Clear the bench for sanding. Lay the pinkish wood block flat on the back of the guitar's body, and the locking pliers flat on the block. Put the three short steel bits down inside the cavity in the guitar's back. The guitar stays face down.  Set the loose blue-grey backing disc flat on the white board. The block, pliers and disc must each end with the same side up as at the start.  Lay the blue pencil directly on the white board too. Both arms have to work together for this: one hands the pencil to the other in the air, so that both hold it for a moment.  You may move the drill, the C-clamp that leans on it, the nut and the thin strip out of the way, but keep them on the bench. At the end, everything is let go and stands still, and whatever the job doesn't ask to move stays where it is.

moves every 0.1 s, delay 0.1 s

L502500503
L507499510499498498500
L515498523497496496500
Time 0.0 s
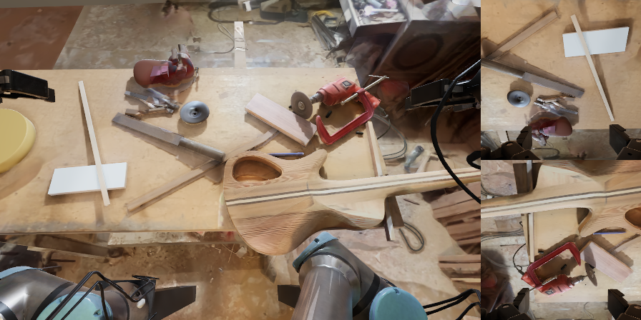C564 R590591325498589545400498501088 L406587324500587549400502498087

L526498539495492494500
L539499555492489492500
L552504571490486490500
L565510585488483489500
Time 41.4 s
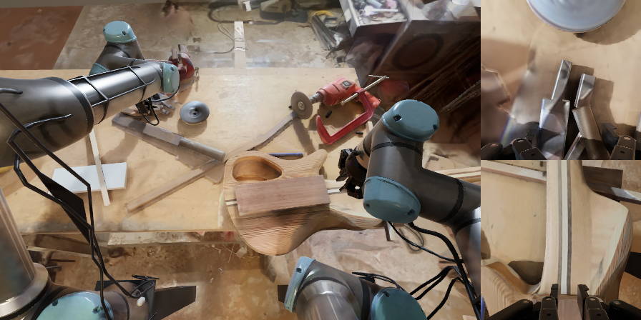C564 R573659310503600502513501401025 L418685399500600499484499401074

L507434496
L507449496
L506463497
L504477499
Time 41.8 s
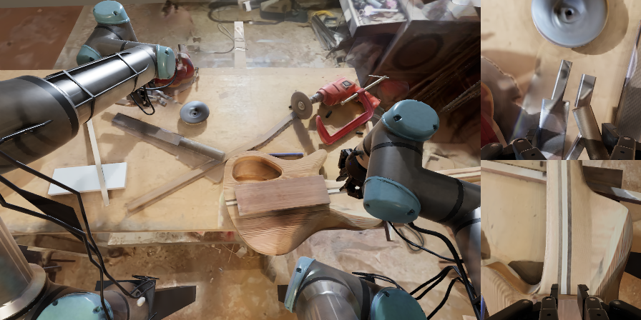C564 R573659310503600502513501401025 L419672398500600499484499401074

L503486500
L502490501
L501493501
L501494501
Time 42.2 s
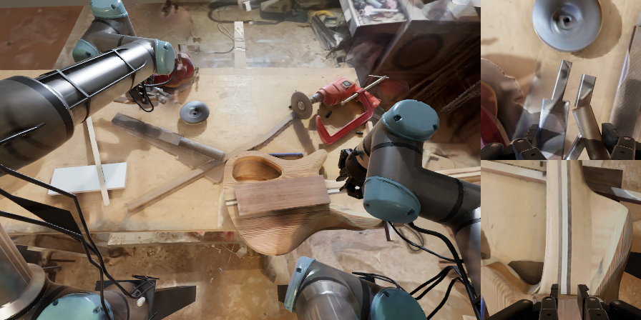C564 R573659310503600502513501401025 L420670398500600499484499401074

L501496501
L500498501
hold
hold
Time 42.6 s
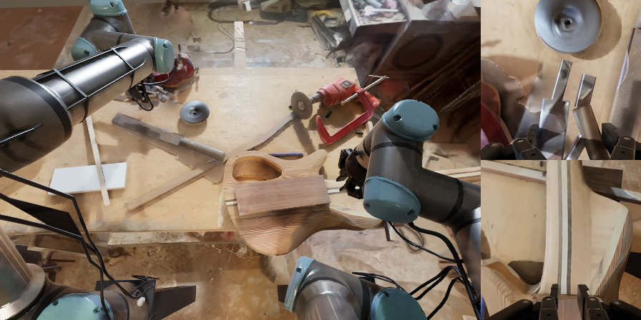C564 R573659310503600502513501401025 L420668398501600500484500401074

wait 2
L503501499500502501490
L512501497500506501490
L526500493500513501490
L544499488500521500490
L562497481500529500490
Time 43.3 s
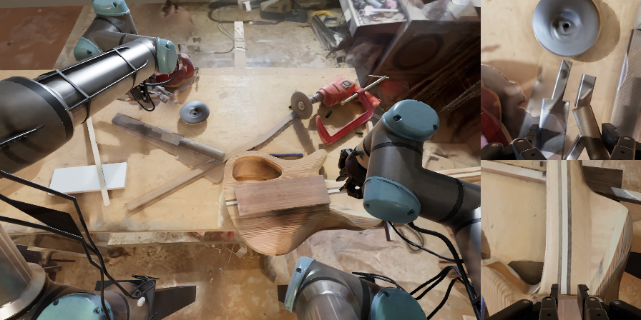C564 R573659310503600502513501401025 L424668398500600500478500403074

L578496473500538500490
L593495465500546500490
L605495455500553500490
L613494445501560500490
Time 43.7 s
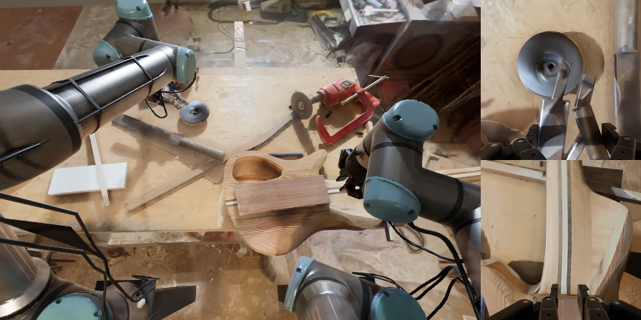C564 R573659310503600502513501401025 L446667390500600500443500418074

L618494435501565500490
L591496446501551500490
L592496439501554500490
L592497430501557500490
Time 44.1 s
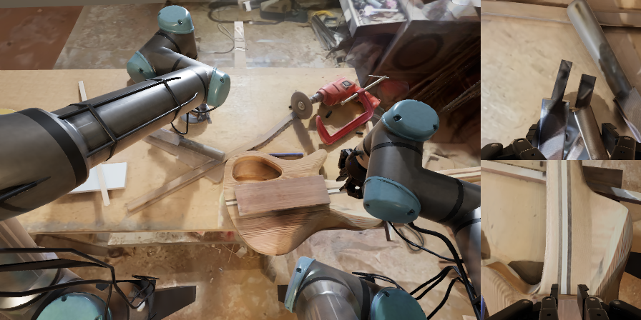C564 R573659310503600502513501401025 L471666377501600501411501454074

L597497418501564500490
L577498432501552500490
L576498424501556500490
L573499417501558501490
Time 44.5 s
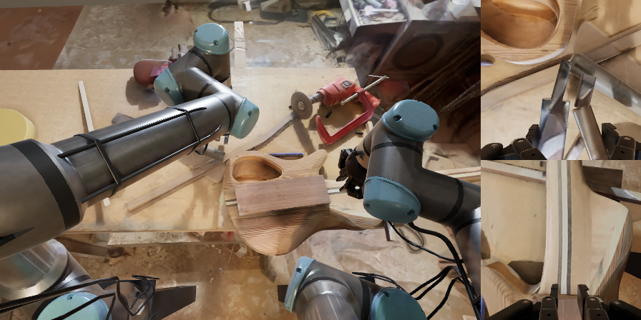C564 R573659310503600502513501401025 L490665361501600502400501494074

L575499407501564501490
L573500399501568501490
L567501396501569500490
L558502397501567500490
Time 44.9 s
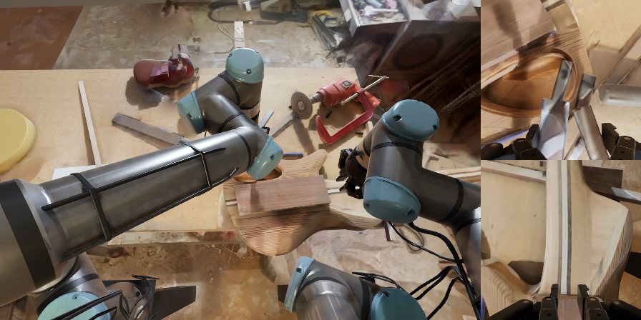C564 R573659310503600502513501401025 L508665340502600502411501546074

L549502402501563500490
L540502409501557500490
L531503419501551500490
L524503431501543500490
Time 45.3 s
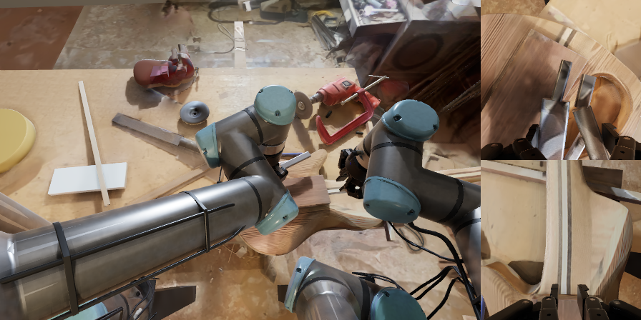C564 R573659310503600502513501401025 L520665317503600502445500584074

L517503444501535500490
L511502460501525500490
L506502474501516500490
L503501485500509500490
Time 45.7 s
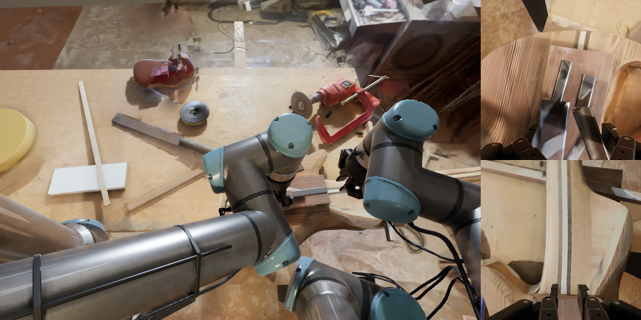C564 R573659310503600502513501401025 L525665304503600502470499595074

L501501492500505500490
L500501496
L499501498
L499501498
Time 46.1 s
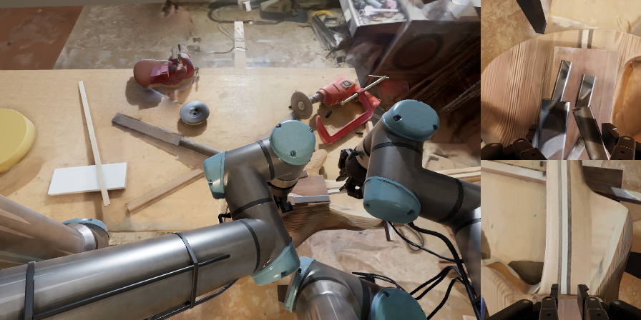C564 R573659310503600502513501401025 L525665302503600502474499596073

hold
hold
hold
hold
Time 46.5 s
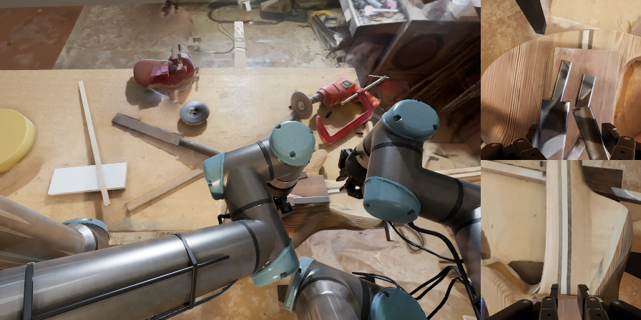C564 R573659310503600502513501401025 L525665302503600502474499597073

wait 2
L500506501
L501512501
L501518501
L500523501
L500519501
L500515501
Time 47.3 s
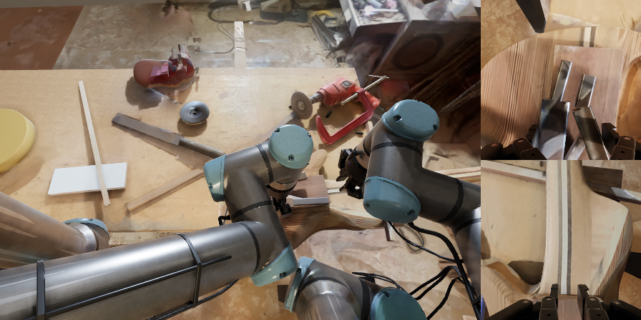C564 R573659310503600502513501401025 L525669302504600502474499597073

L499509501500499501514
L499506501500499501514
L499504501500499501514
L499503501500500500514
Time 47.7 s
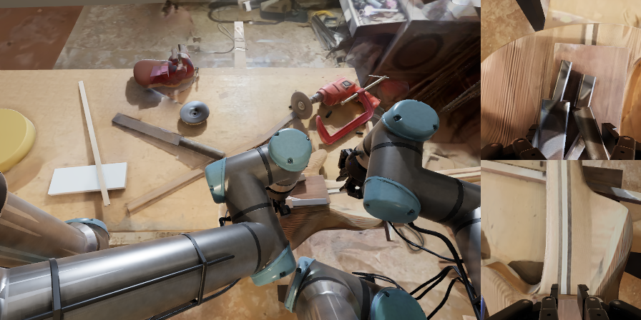C564 R573659310503600502513501401025 L525671302503600502474499596081

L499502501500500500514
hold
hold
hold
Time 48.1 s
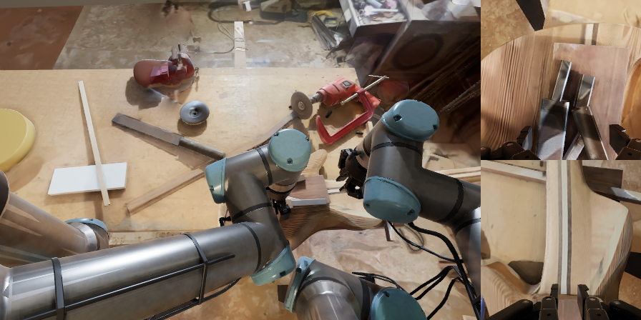C564 R573659310503600502513501401025 L525672302503600502473499596087

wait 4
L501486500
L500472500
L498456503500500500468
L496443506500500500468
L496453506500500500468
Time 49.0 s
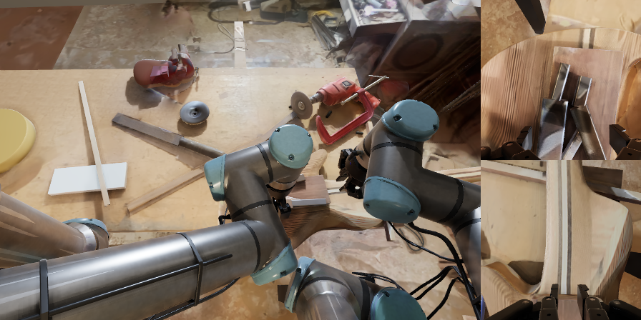C564 R573659310503600502513501401025 L524665303503600501474499596087

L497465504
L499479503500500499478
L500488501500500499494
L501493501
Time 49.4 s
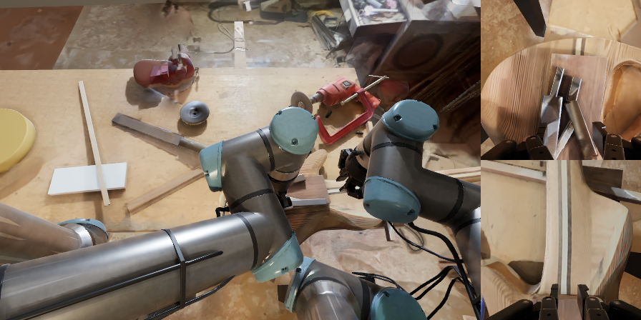C564 R573659310503600502513501401025 L523658304503600501474500596055

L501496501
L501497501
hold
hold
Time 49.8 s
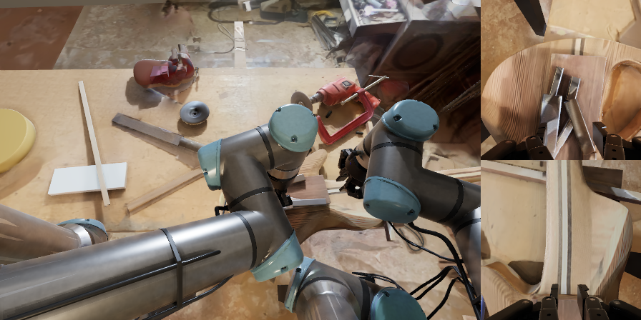C564 R573659310503600502513501401025 L524657304503600501474500596056

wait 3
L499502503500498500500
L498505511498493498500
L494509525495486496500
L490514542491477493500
